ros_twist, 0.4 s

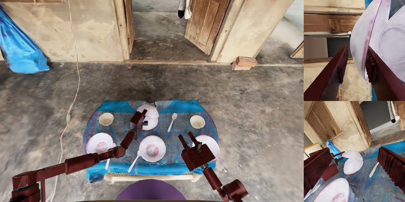R 426 -186 180, 91 42 4, 40 -80 -44, 69. L 613 38 113, 90 -39 -18, -16 8 -98, 23. Base. Camera 105 -1 904, 61 -1 -79, 0 -100 1

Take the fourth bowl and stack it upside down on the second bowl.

right_twist: {linear: {x: 0.000, y: 0.000, z: 0.000}, angular: {x: 0.00, y: 0.00, z: 0.00}}
right_gripper: {position: 0.069}
left_twist: {linear: {x: -0.010, y: -0.003, z: -0.005}, angular: {x: 0.10, y: 0.14, z: -0.04}}
left_gripper: {position: 0.034}
cmd_vel: {linear: {x: 0.000, y: 0.000}, angular: {z: 0.000}}
